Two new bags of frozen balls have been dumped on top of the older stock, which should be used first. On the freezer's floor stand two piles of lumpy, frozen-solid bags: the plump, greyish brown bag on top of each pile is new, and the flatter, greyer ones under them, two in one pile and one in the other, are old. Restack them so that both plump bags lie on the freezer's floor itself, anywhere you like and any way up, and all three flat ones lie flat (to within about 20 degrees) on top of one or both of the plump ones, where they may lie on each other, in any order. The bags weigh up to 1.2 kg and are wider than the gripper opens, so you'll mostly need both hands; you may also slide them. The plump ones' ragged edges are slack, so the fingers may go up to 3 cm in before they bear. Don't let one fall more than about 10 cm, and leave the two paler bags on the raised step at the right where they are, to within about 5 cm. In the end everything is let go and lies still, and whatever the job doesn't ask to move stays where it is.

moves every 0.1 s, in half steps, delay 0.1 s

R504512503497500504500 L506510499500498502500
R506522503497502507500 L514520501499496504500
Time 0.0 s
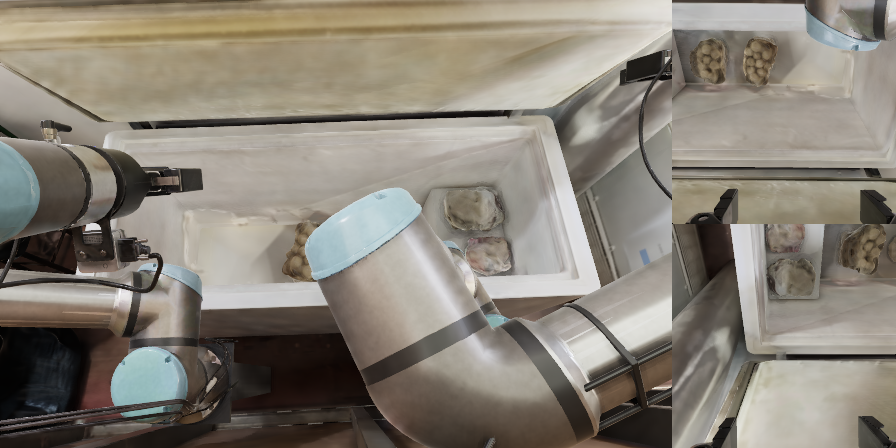C568 R620619358500587550400501497088 L439621317498587549400500497088

R509534506494502511500 L520530500499492506500
R509540506493504513500 L524536501499492508500
R511546506491504515500 L527538499499490508500
R511548506491504517500 L527540499499490508500
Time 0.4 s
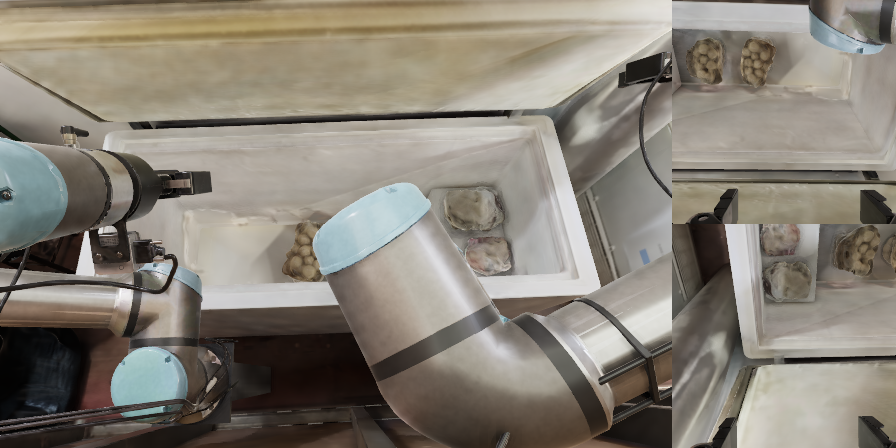C568 R621623359497588548400497498088 L441624317495588548400498494088

R511548506491504517500 L529542499499490508500
R509540506493502513500 L522534500499492508500
R505540505493504513500 L522536500499492508500
R503540507492504511500 L522536500499490508500
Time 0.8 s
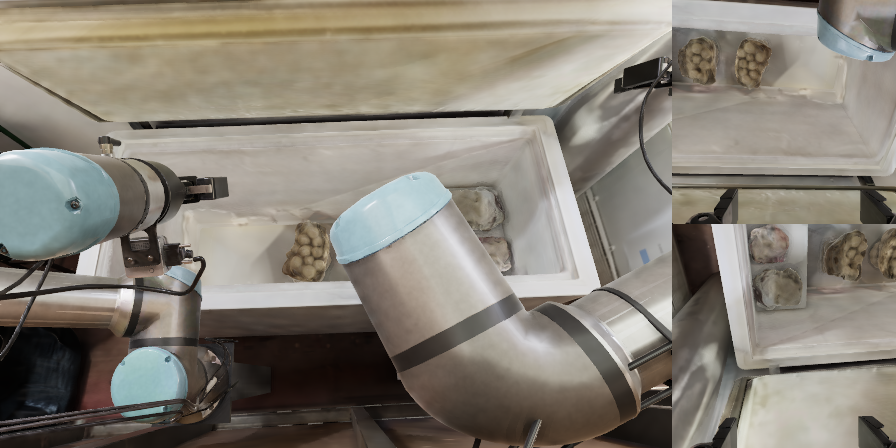C568 R622628360492589545400492499088 L444628317491588547401495491088

R501542506492504513500 L525538499499490508500
R499544506492504513500 L525540499499490508500
R499546506492506513500 L527542499499490508500
R497546506492506513500 L527542499499490508500
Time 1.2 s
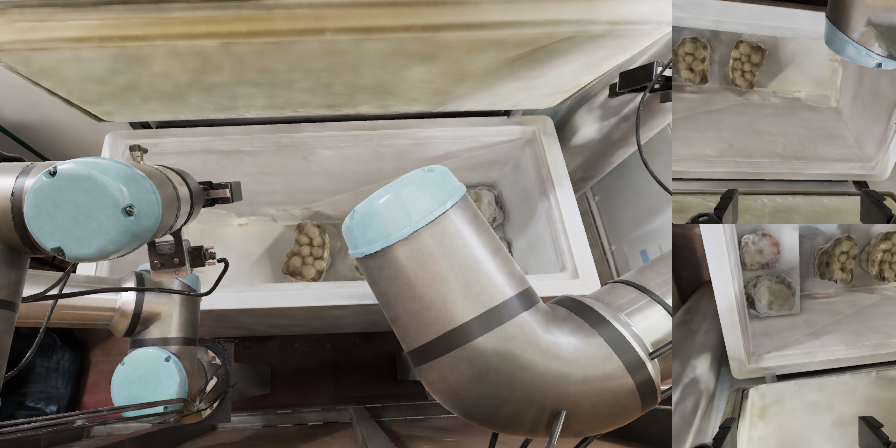C568 R622633360489590543401487501088 L447632317487587547401492487088

R497548506492506513500 L527542499499490508500
R499538506492504511500 L522536500499492506500
R495538505492504509500 L520536500499492506500
R493538505492504509500 L520538500499492506500
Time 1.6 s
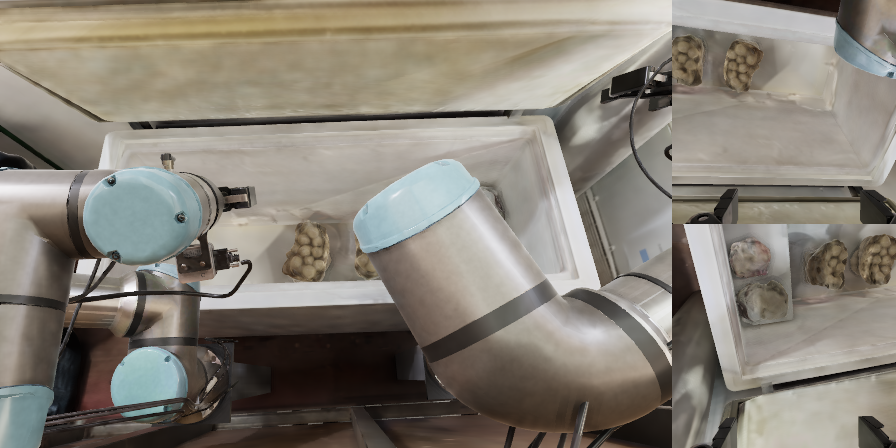C568 R622638361485591539402481505088 L450638317482587545402489483088

R491542504492506509500 L522540500499490508500
R489544506492506509500 L522542500499490508500
R489546506492506509500 L525542499499490508500
R487546506490506508500 L525544499499490508500
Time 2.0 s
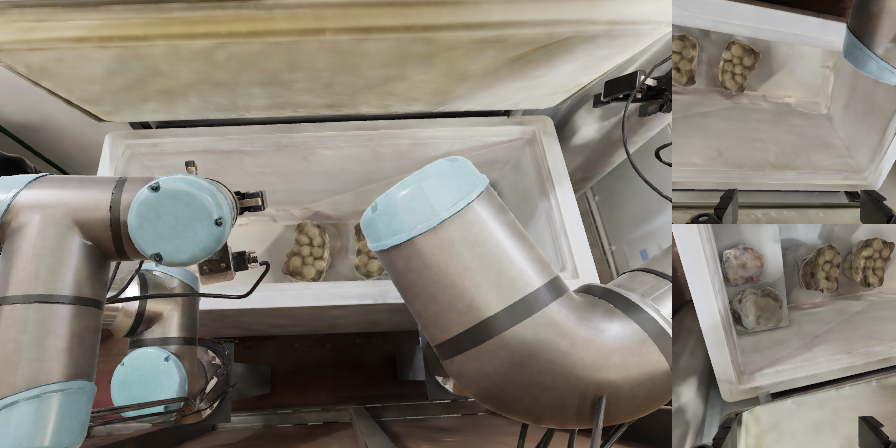C568 R621643362482591537403478507088 L453642317478587544403486479088

R487546506490506508500 L525544499499490508500
R489538504492506509500 L520536500499492506500
R487538504493506507500 L518536499499492506500
R485538503493506507500 L518538499499492506500
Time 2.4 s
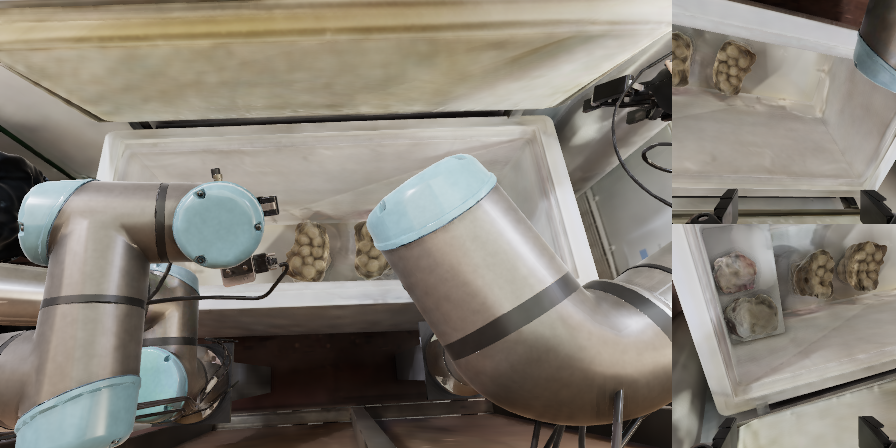C568 R620647362480592534404476510088 L455647317474586543404483476088

R483542505493508507500 L520540500499490506500
R481544505493508507500 L520542500497490506500
R480546506493508507500 L520544500497490507500
R480546506491508506500 L522546500497490507500
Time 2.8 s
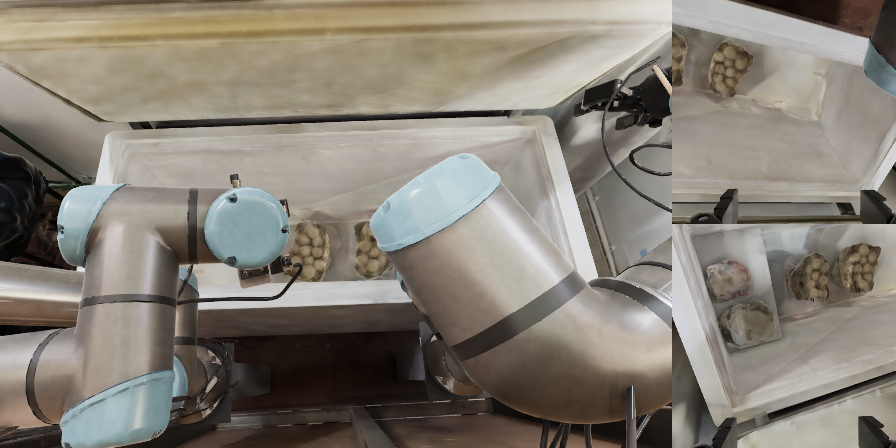C568 R618652363479592532405473514088 L458651317470586541406481473088

R478546506491508506500 L522546500499490508500
R483536503493506507500 L516536501499492506500
R483536503493506505500 L516536501499492504500
R481536503493506505500 L514536501499492504500
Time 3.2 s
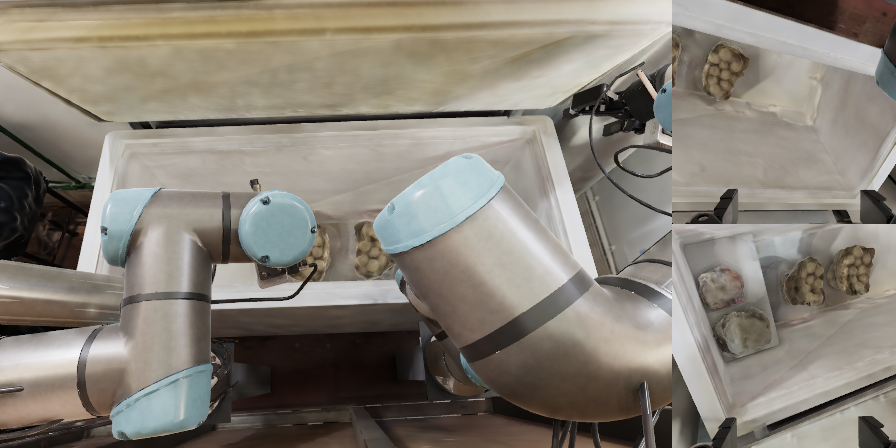C568 R616658363477593530406471518088 L460656317466585539408478469088

R479540504493506505500 L516540501497492504500
R477542504493508505500 L516542501497492506500
R475544505493508505500 L518544503497490506500
R475544505491508504500 L518544503497490506500
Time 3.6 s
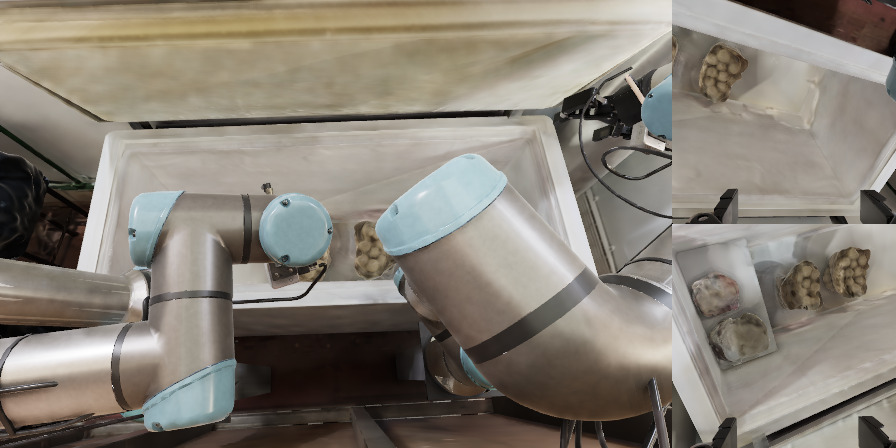C568 R613662364476593528407470521088 L462660317464585538409476467088

R475544505491508504500 L518544503497490506500
R479536504493506505500 L514536503499492504500
R479536502493506505500 L512536502497492504500
R479538502493506505500 L512538502497492504500
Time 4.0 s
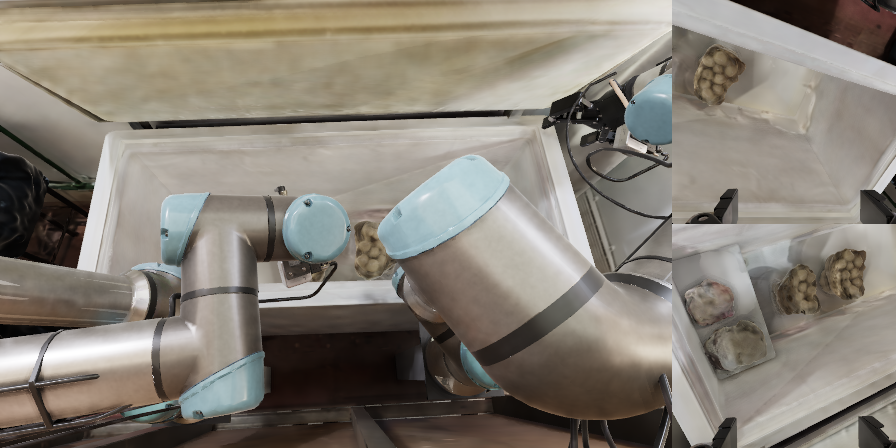C568 R610667364475594525408469526088 L465666318460585535411474463088

R477540502493508505500 L511540504497492504500
R475542503493508503500 L511542504497492504500
R473542503491508502500 L511542506497492504500
R473544503491508502500 L511544506497490504500
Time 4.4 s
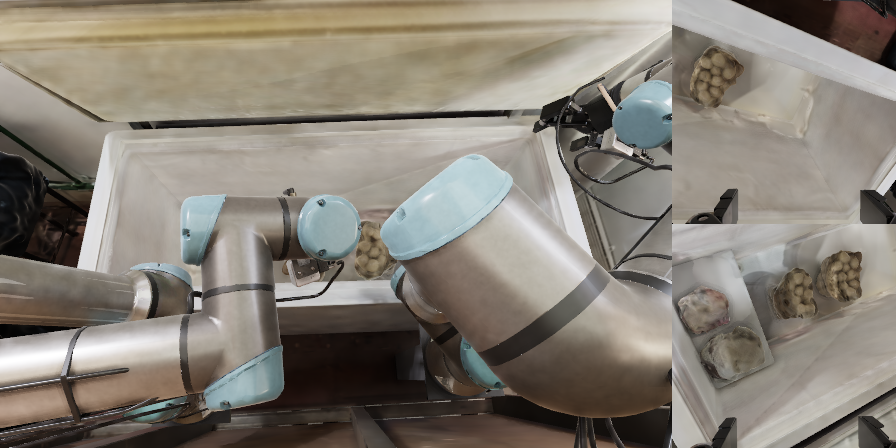C568 R608671365475594524410468529088 L466670318458585533412472461088

R471544503491508504500 L511544506497490504500
R475538503493506503500 L509538504497492504500
R475536503493508503500 L509538506498492502500
R475536503493508503500 L507538507496492501500
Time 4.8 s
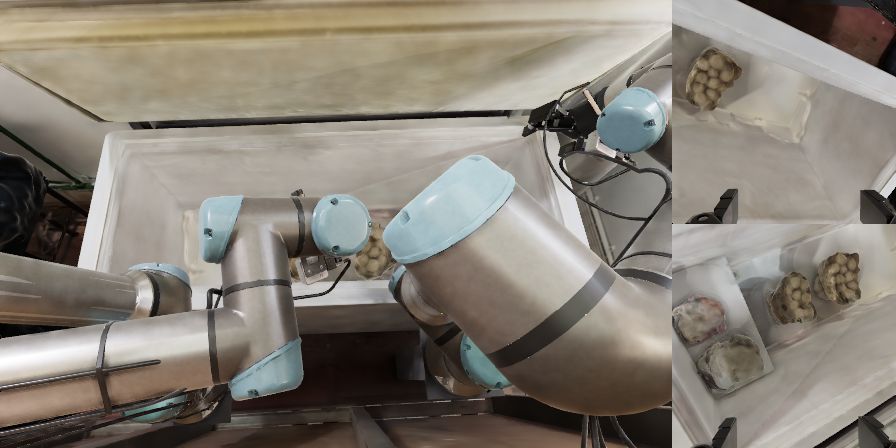C568 R605676365474594521411468533088 L467675319456584530414471458088

R473538503493508503500 L507538507496492501500
R473540503493508503500 L506540509496490501500
R471542501491508502500 L506542509496492501500
R471542501491508502500 L506542509496490501500
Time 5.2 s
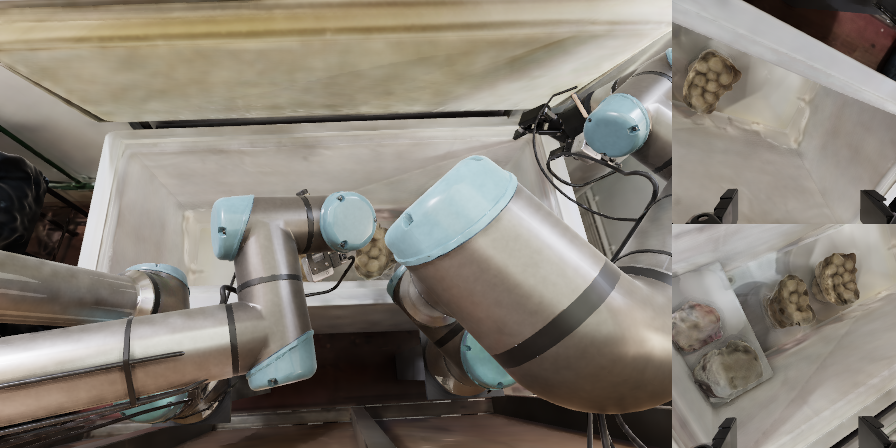C568 R602681365474595520413468537088 L468680320455585527416470455088

R471544501491508502500 L506542509496490501500
R475538501493506503500 L504538509496492501500
R473538501493506503500 L504538509496492501500
R473538501493506503500 L504538511496492501500
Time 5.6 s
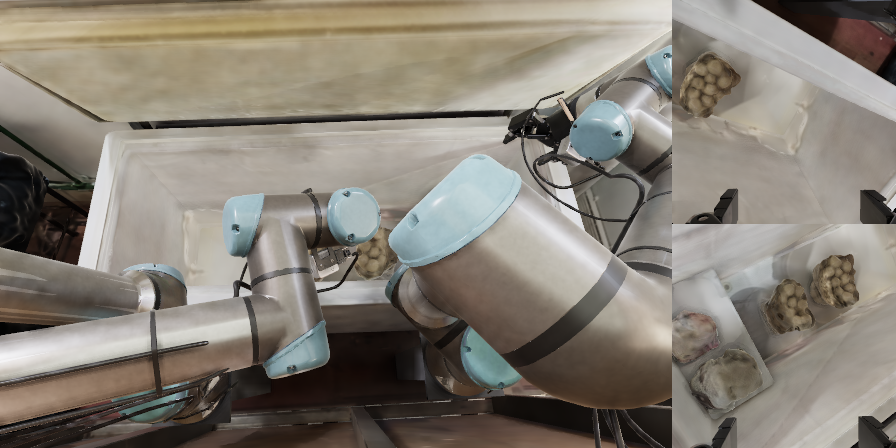C568 R598685366474595517414469541088 L469684321453585524418469452088

R471538503493508503500 L502540511496492501500
R471540503493508503500 L502540513494492501500
R469540502491508502500 L502542513494492499500
R469542502491508502500 L502542513494490499500
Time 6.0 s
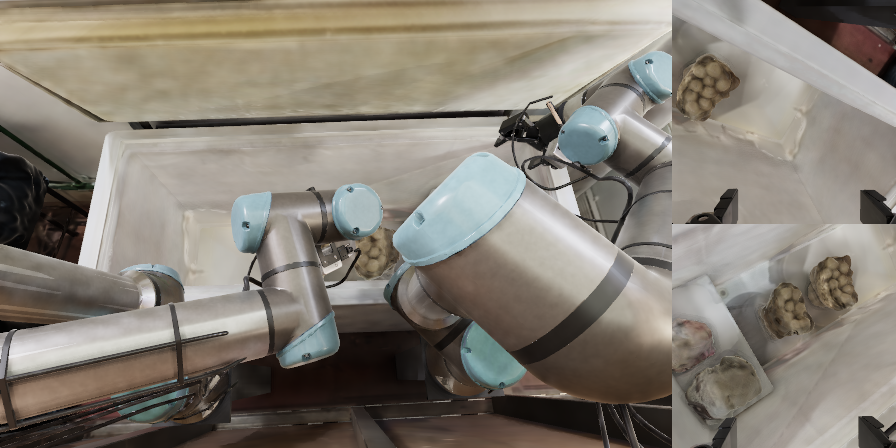C568 R595690366473595516416469544088 L470689322452585521420467450088

R469542500491508502500 L502542513494490499500
R473536501494508501500 L502538511496492499500
R473536501494508501500 L500538512496492499500
R473536501494508501500 L500538512496492499500
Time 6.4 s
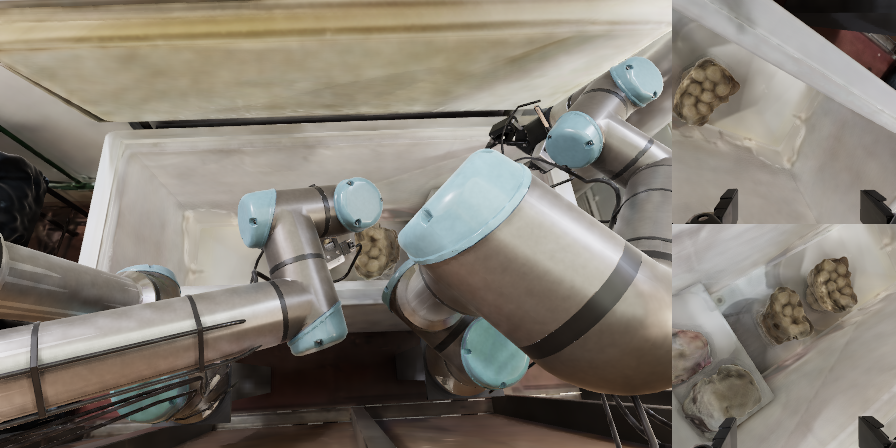C568 R592694366473595514417470547088 L470693323452586518421467448088

R471538501494508501500 L499540514494492499500
R469540500492508500500 L499540514494490499500
R469540500492508500500 L499542514494490499500
R467542500492508500500 L497542514494490499500
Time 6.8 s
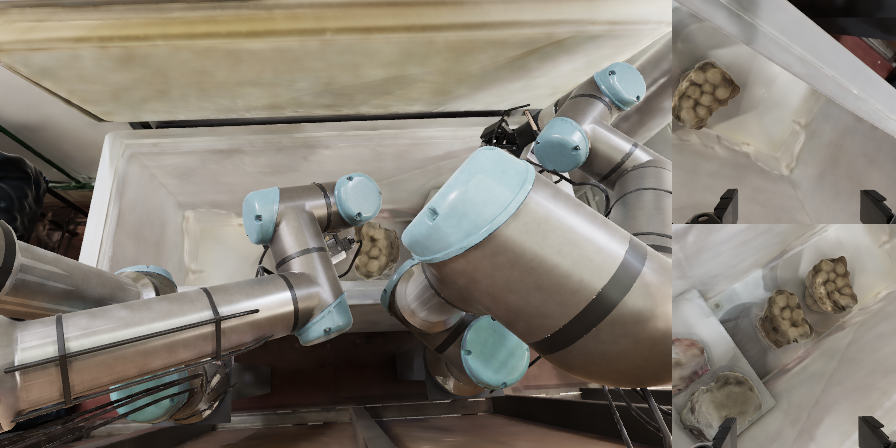C568 R589698366473596512419471551088 L470698325452587515423466446088

R467542500491508502500 L497542514494490499500
R471536501494508501500 L498538512494492499500
R471536501494508501500 L498538512494492499500
R471536501494508501500 L497538514494492499500
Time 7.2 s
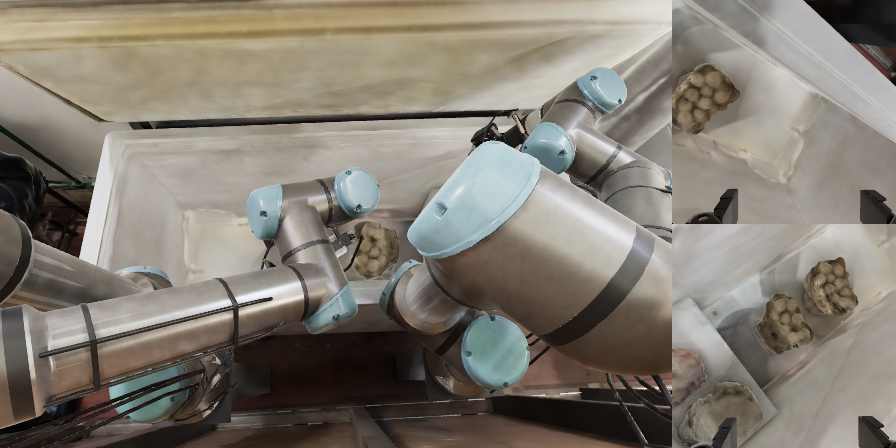C568 R585703366473596510421472555088 L470703327452587510425465444088

R469538500494508501500 L497540514494492497500
R469540500494508501500 L497540514494490497500
R468540498494508501500 L497542514496490497500
R468540498492508500500 L495542513496490497500
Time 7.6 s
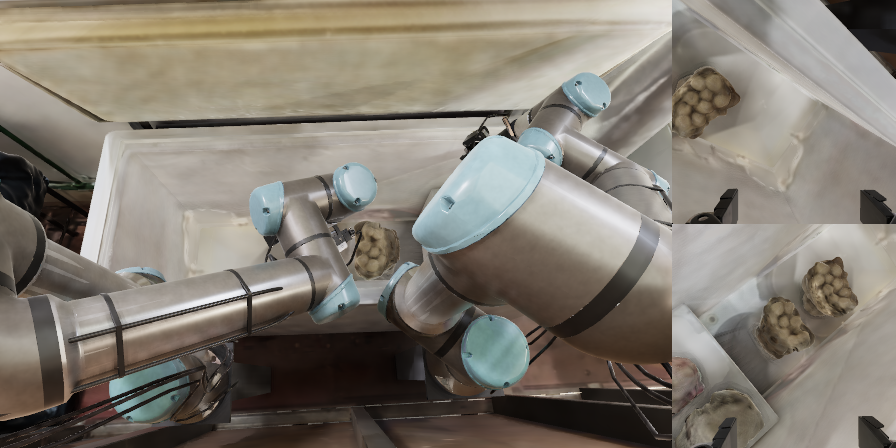C568 R582707367473596508423473558088 L470707328453588507426465442088

R468540498492508500500 L495542515494490497500
R472536499494506501500 L495538513494492497500
R472536499494506501500 L495538513494492497500
R472536499494506501500 L495538513494492497500
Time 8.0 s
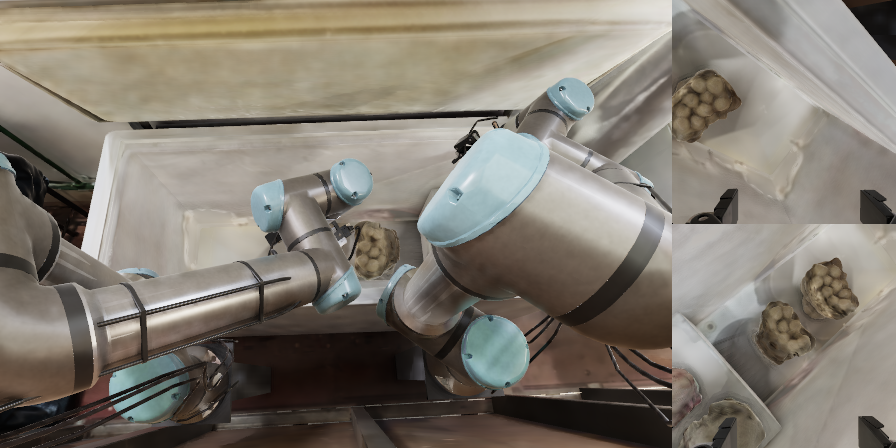C568 R578712367473596506425475561088 L469712330454589503428465440088

R470538498494508501500 L495540513496492497500
R468538498494508501500 L495542513496492497500
R468540498494508501500 L495542515496490497500
R467540500492508500500 L495544515494490497500
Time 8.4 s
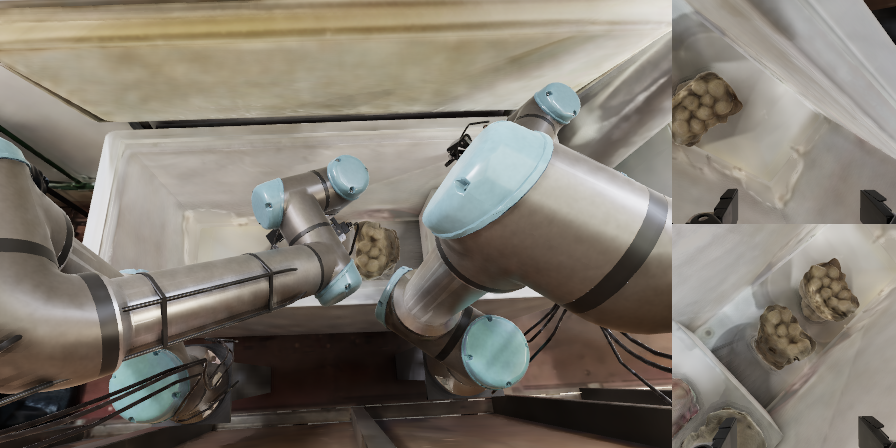C568 R574716366473596505427476564088 L469717332455589500430465438088

R467540500492508500500 L495544515494490497500
R472536499494508501500 L495538513494492497500
R472536499494508501500 L497538514496492497500
R470536498494508501500 L495538513496492497500
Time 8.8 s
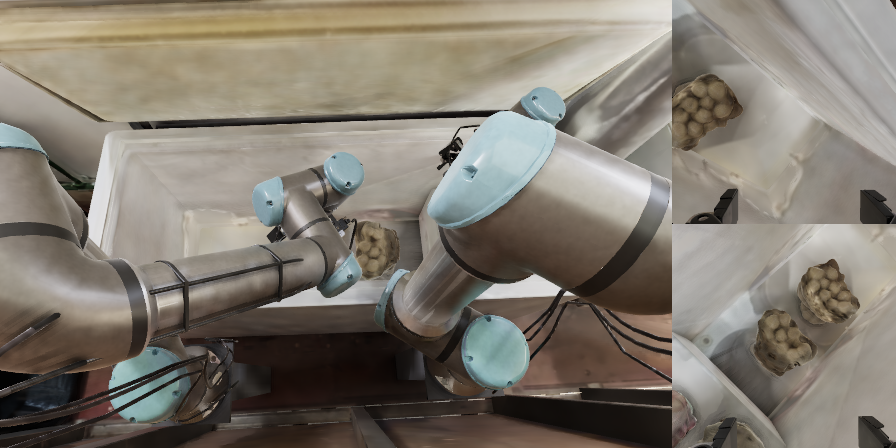C568 R571720367473596503429478567088 L468721333456590497432464436088

R470538498494508501500 L495538515497492495500
R468538498494508501500 L495540515497492495500
R468540496492508500500 L495542515495490495500
R468540496492508499500 L495542515495490495500
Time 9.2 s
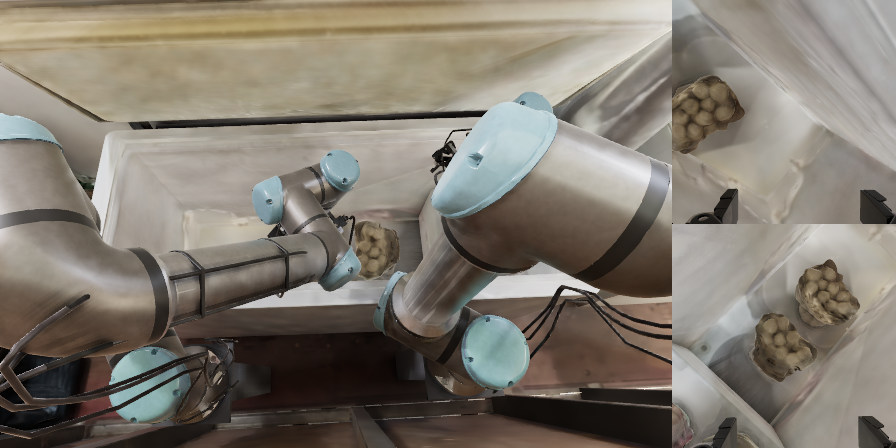C568 R568725366472596502432479570088 L468726335457590494434465434088

R468540496492508499500 L495542515495490495500
R472536497494508499500 L497538514497492495500
R472536497494508499500 L495538513497492495500
R470536496494508501500 L495538513497492495500
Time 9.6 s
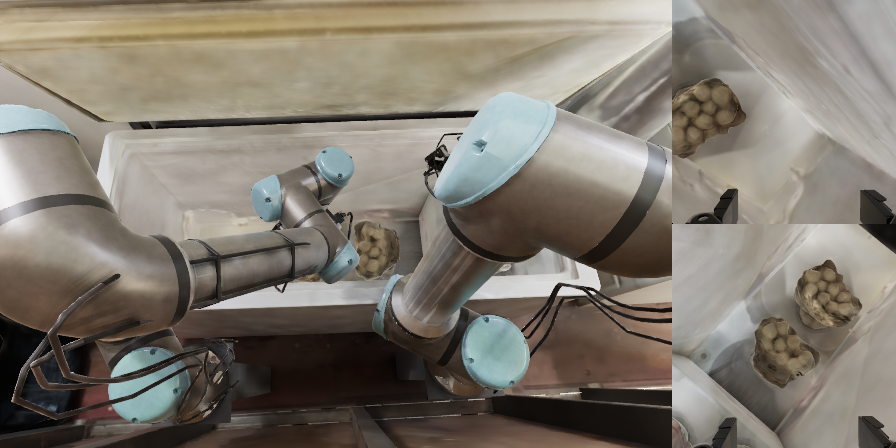C568 R564729366473596500434482573088 L467731337460591491436465432088

R470536496494508501500 L495540515497492495500
R468538496494508501500 L495542515497492495500
R468538496494508501500 L495542515497492495500
R468540496494508501500 L495542515497490495500
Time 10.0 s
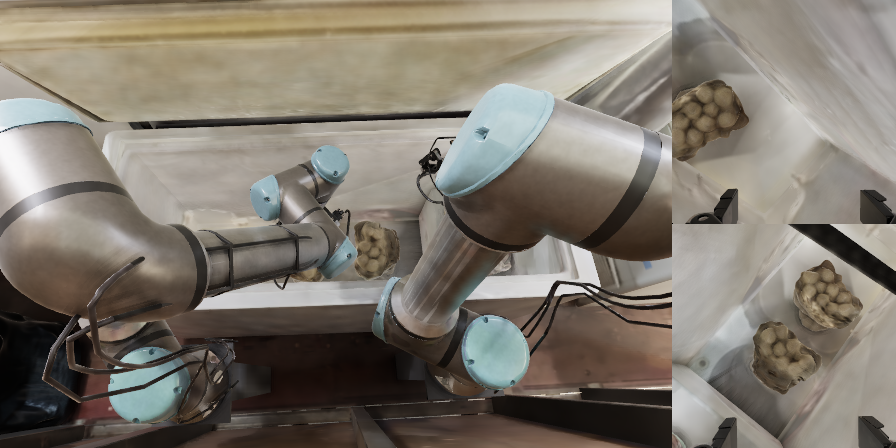C568 R561733366473596498436483575088 L467735338462592489437465431088

R468540498494508501500 L493542515497490495500
R470536496494508499500 L495538513497492495500
R470536496494508499500 L493538513497492495500
R470536496494508499500 L495538513497492495500
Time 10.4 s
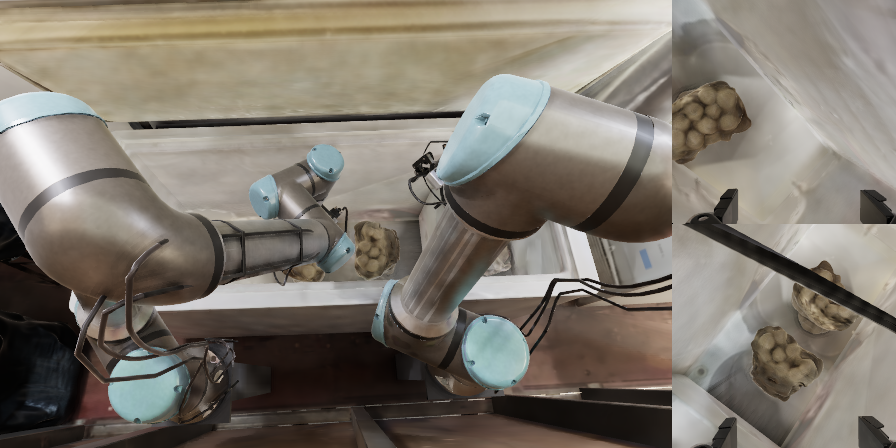C568 R557738366473596497439486578088 L466741340464592486439465428088

R470538496494508499500 L493540513497492495500
R470538496494508499500 L493542513497492495500
R468540496494508501500 L493542513497490495500
R469540494494510501500 L493542513497490493500
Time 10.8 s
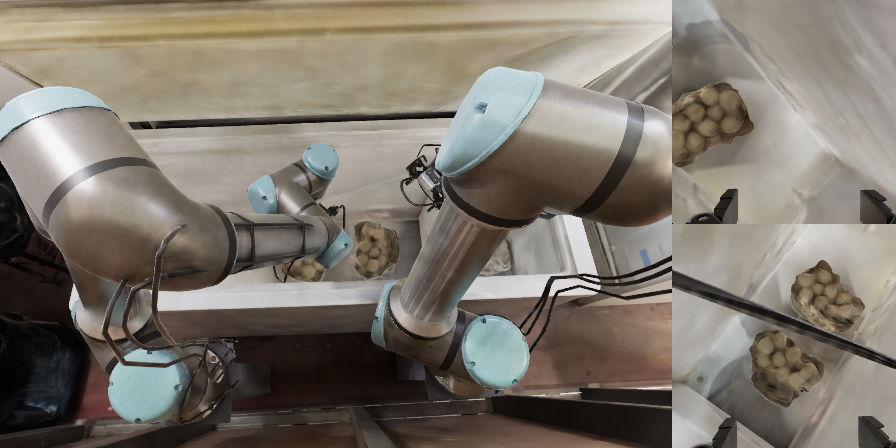C568 R554742365473596495442487580088 L465745341466593484441465427088

R469540494492510500500 L493542515497490493500
R472534495494508501500 L493538513499492496500
R472534495494508499500 L493538513499492496500
R472536497494508499500 L493538513499492496500
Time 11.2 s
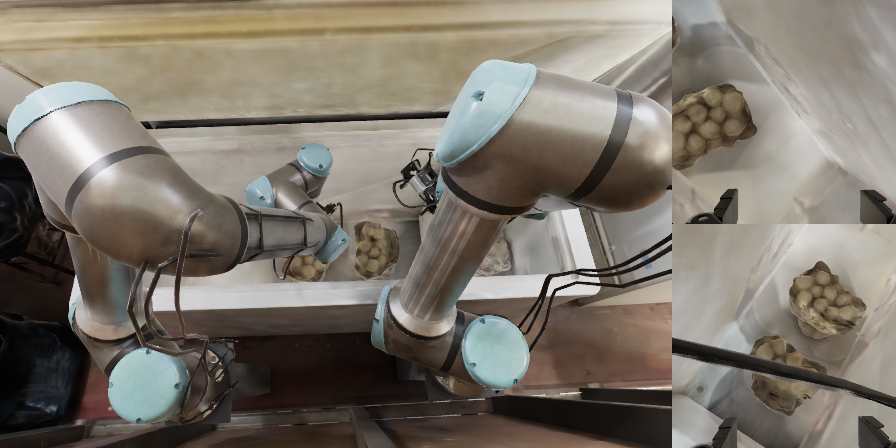C568 R550747365472596493445490583088 L464750343469593481443466425088

R472536499494508499500 L493540513499492494500
R470538498494510499500 L493542513499490494500
R470540496494510499500 L493542513497490493500
R470540496494510499500 L493544513497490493500
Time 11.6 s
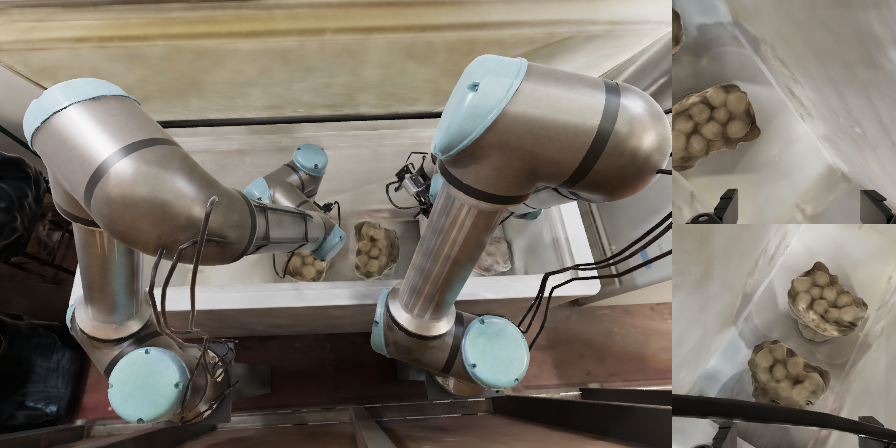C568 R547751364473596492448492585088 L464754344472594480445467423088

R470540496494510499500 L493544513497490493500
R472536497496508499500 L494538511499492496500
R472536497496508499487 L494538511499492496500
R472536497496508499487 L494538511499492494500
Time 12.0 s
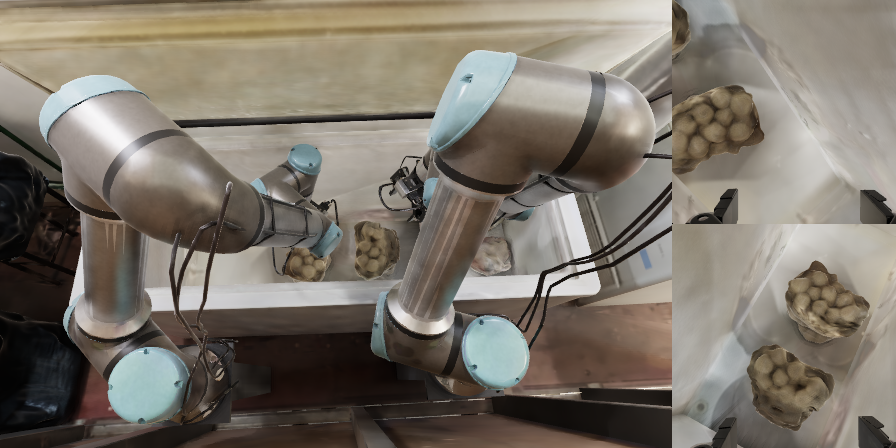C568 R543756364473596491451494587088 L463759346475594478447467421088

R472538497496508499487 L494540511499492494500
R470538496494508501490 L493542513499490494500
R470540496494510501500 L493542513499490494500
R470540496494510501500 L493542513499490494500
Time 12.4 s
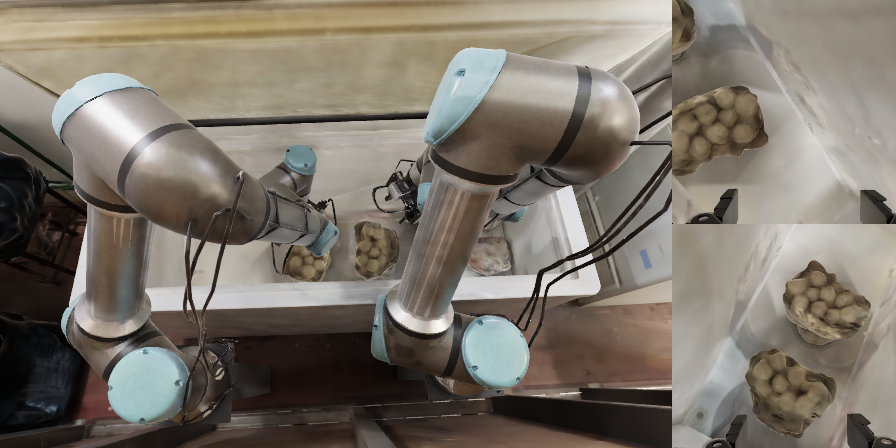C568 R540760363473596490454496589075 L462764347478595477449468420088

R470540496494510499500 L492542513499490494500
R472536497496508499500 L494540511499492494500
R472536497496508499487 L492540511499492494495
R472538497496508499487 L492540511499490494495
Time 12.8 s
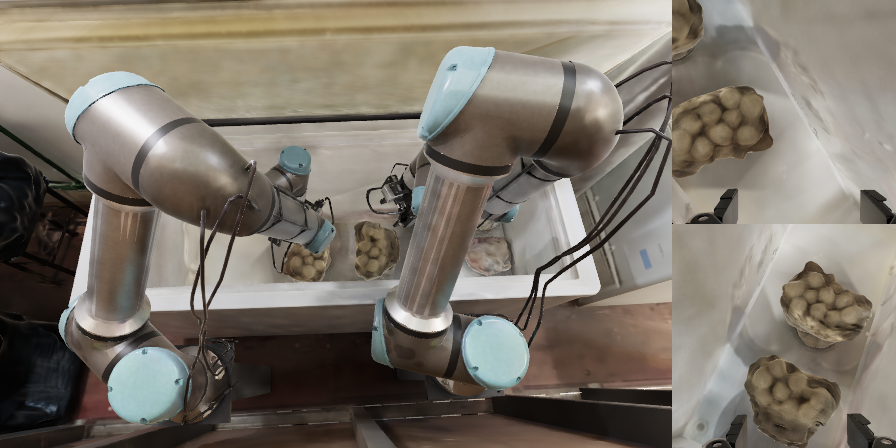C568 R537765363472595489458498591075 L461769349481595476452469418088

R470538496496510499487 L492540511499490494495
R470540496496510499490 L492540511499490494490
R470540496496510499495 L492540511499490494500
R471540494496510499500 L494542511499490494500
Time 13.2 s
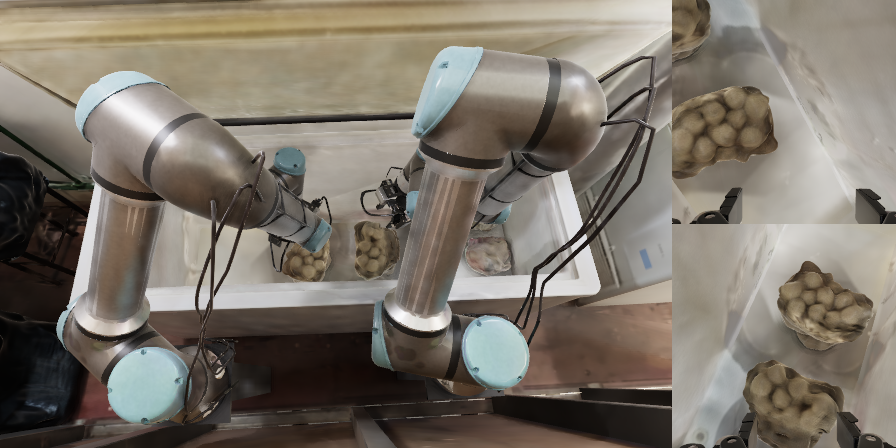C568 R533770362472595488462500592062 L460774350485596475454470416083

R471540494494510499500 L494542511499490494500
R471538494494510499500 L494540511499490494504
R471538494496510499486 L492540511499490494500
R470538496496510499486 L492540509501490494500
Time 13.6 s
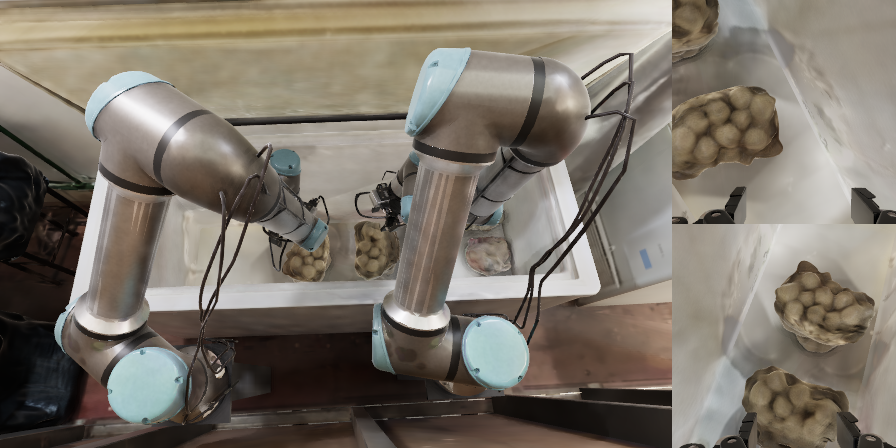C568 R530774362472595488465502594062 L459778351488596474457471415078

R470540496496508499486 L492540509501490494500
R470540496496508499490 L492540509501490494500
R471542494496510499500 L492540511501490494500
R471542494496510499500 L492540511501490494500
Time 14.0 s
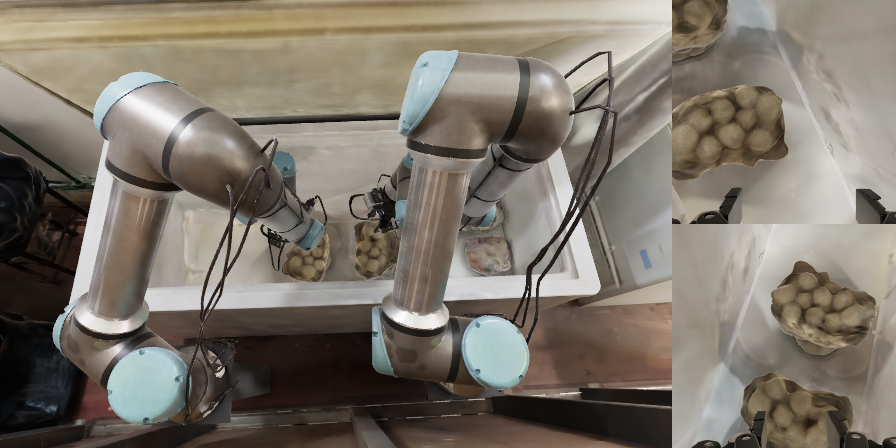C568 R526779361472595487469504595048 L458783352492596474460473413083

R471542494496510499500 L492540511499490494500
R472540495496510499500 L492540509499490494500
R472540495496510499487 L492540509499490494495
R471540494496510499487 L492540509501490494495
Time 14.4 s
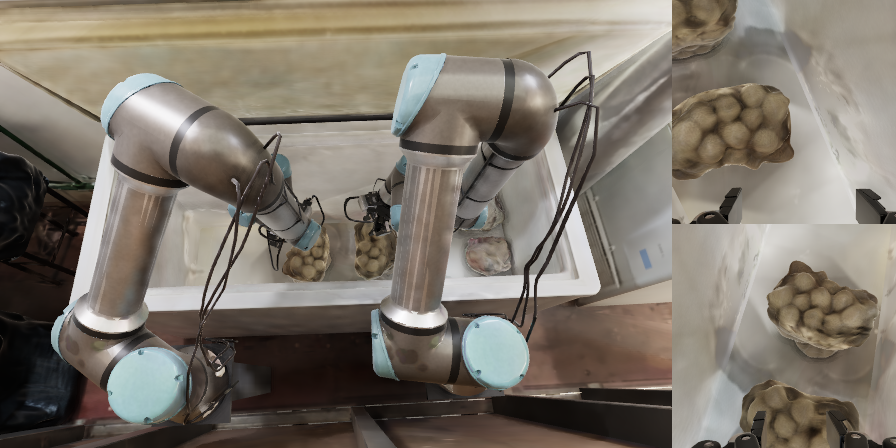C568 R523784360472595487473506596048 L457788353495596473463474411083

R471540494496510499487 L492540509501490494495
R471540494496510499490 L492540509501490494490
R471540494496510499495 L492540509501490494500
R471540494496510501500 L492540509501490494500
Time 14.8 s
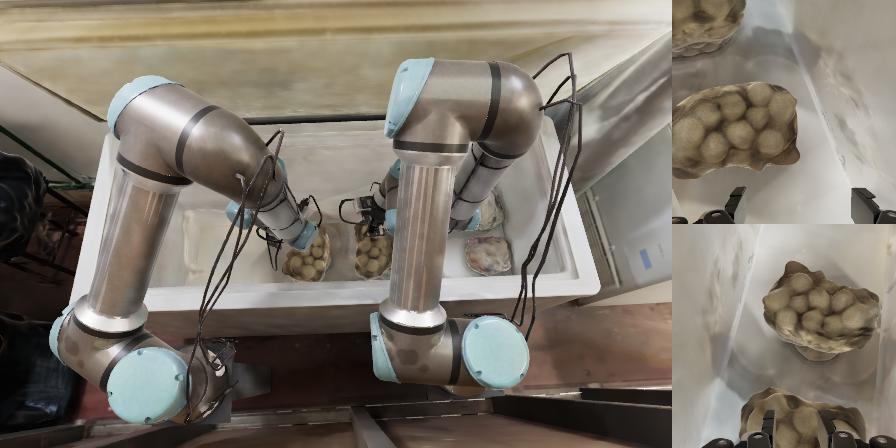C568 R519789360472595486477507597035 L457793354499597474466475409078

R471542494496510501500 L492540509501490494500
R471540494496510501500 L492538509501490494504
R471540494496510499486 L492538509501490492500
R471540494496510499486 L493538507501490492500
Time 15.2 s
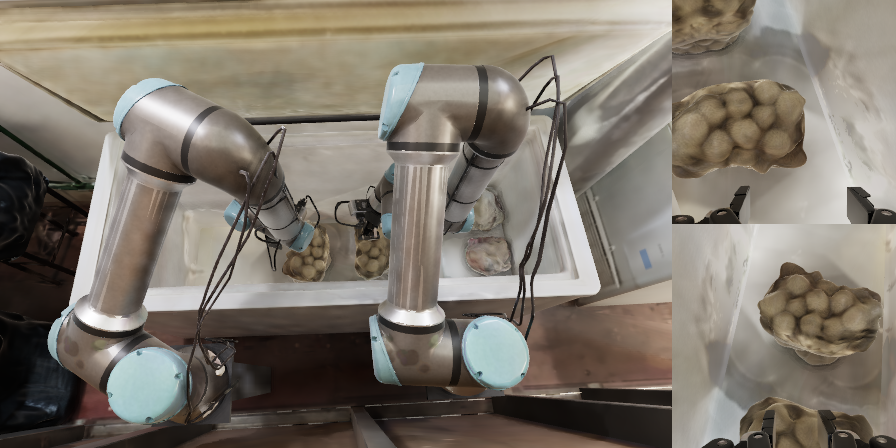C568 R516794359471595486481509598035 L456797355502597474469476408073

R471540494496510499486 L493540507501490492500
R471542494496510499490 L493540507501488494500
R471542494496510499500 L493540507501488494500
R471542494496510499500 L493540507503488494500
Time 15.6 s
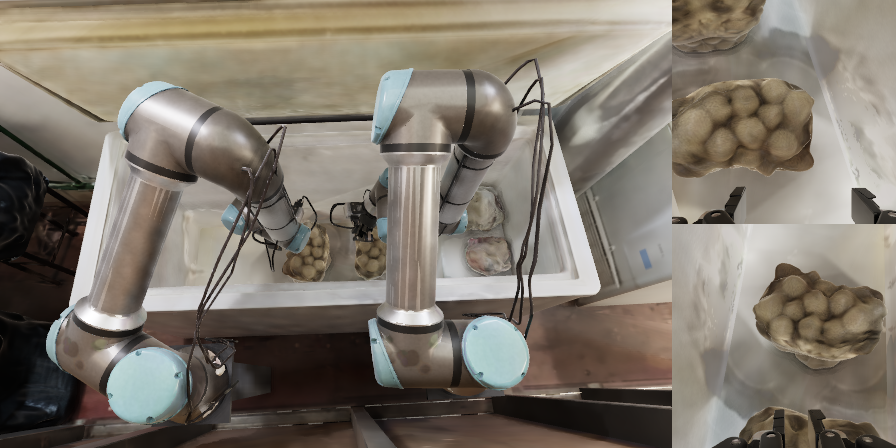C568 R513798358471594485486511598021 L455802356506597475472478407078

R471542494496510499500 L490540508503490494500
R472540495498510500500 L491538506503490494500
R472540495498510500487 L491538506501490494494
R472540495498510500487 L493538507501490492494
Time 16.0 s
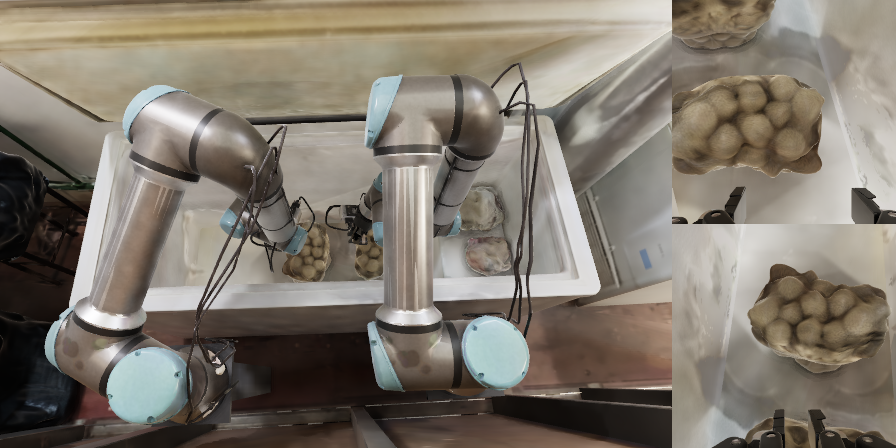C568 R509803358470594485490512599021 L454806357510597477476480405078

R471542494496510499487 L493538507501490492494
R471542492496510501490 L493538507503488493490
R471542492496510501495 L493538507503488493500
R471542492496510501500 L491540506503488494500
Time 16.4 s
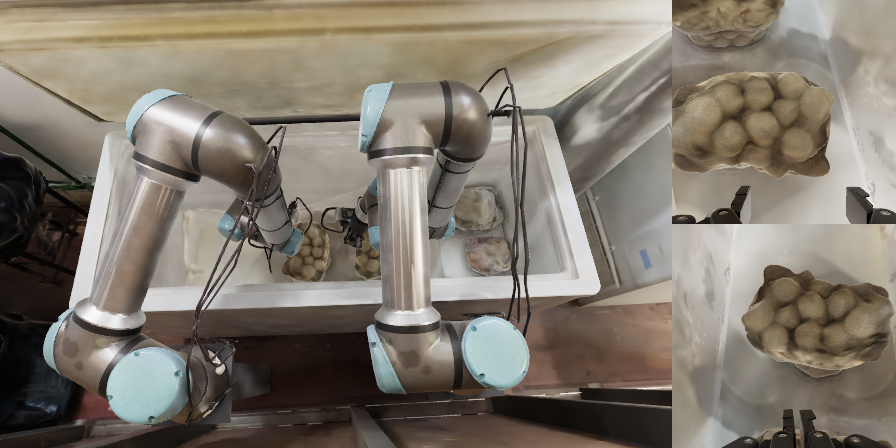C568 R506808357470594485494514599008 L453811358514597478479481404072

R471542492498510500500 L491538506503488494500
R471540494498510500500 L491538506501490494500
R478530496498508500500 L493528505501492496500
R480528496498508500500 L495528503501492496500
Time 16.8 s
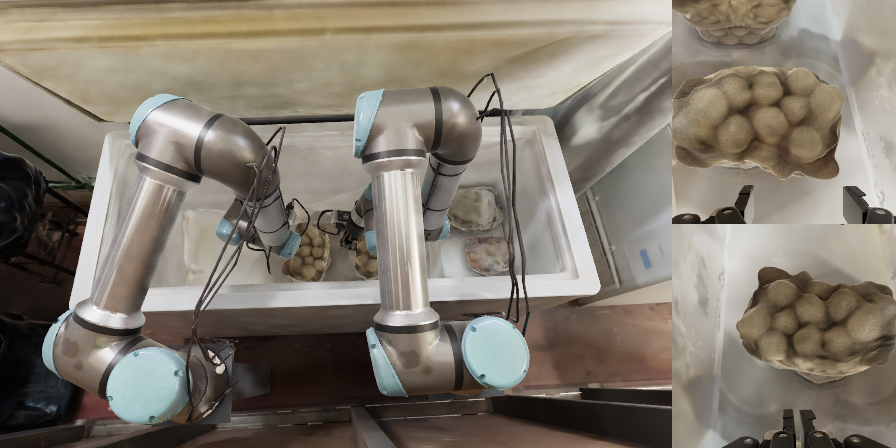C568 R503812356469594485497514599008 L452815359516597480483482403068

R481526494498508500500 L495526503501494496500
R481528494498508500500 L495526503503492494500
R481528494498508500500 L495524503503494494500
R483526495498506500500 L495524503503494496500
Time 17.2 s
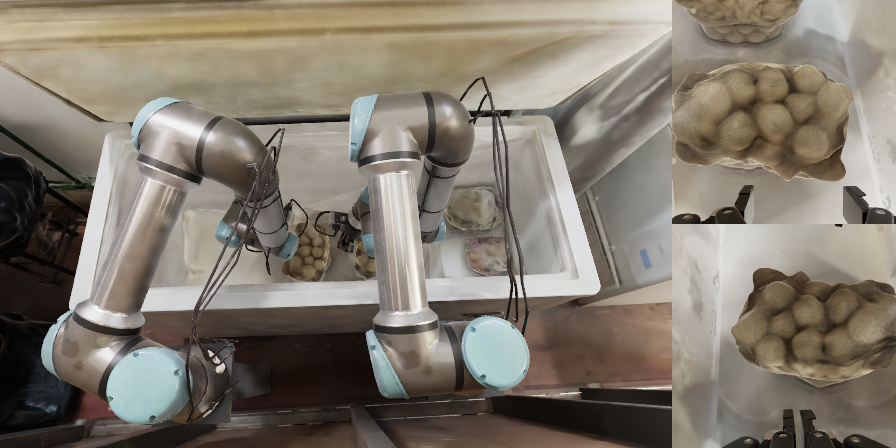C568 R501815356469594486501515599008 L452818359519596481485483402068

R482524497498506500500 L495522503501494496500
R484522497 L495520503501494496500
R486520497498506502500 L496518501501494496500
R487518495 L496516501501494496500
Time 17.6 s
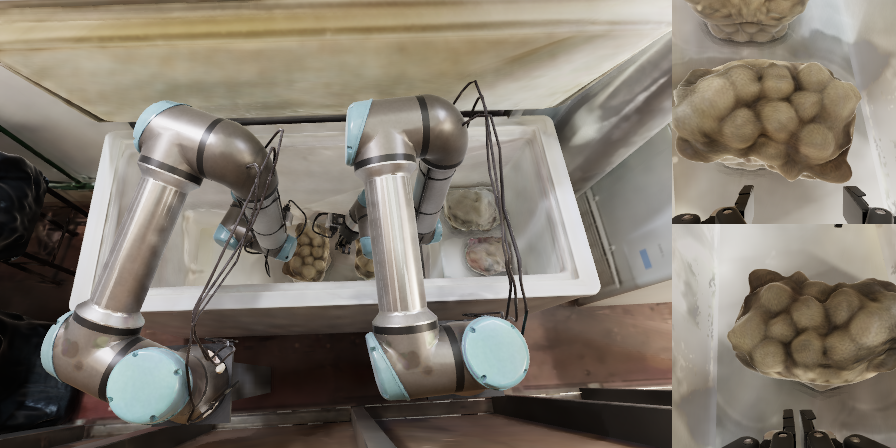C568 R499818356469594486503516599008 L451820360521596482487484402068

R489516496 L496516501
R491514496 L496514501
R491514496500504500500 L496512501
R492512499 L498512502500496498500
